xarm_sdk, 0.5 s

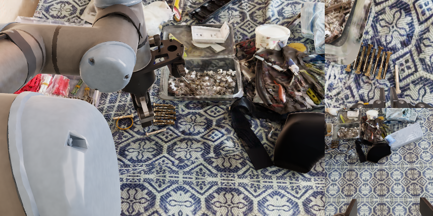R 375 -305 470, 47 1 -88, 1 -100 -1, 88. L 704 54 33, -8 -11 -99, -95 -30 11, 11. Camera 158 -8 769, 62 3 -79, 3 -100 -1
right.set_servo_cartesian([375.3, -305.2, 469.6, -179.3, -28.1, 0.0])
right.set_gripper_position(850)
left.set_servo_cartesian([704.2, 53.6, 33.1, 173.6, -4.8, -71.7])
left.set_gripper_position(111)

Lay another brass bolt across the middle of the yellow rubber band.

left.set_servo_cartesian([692.5, 35.2, 32.5, 170.6, -4.7, -68.0])
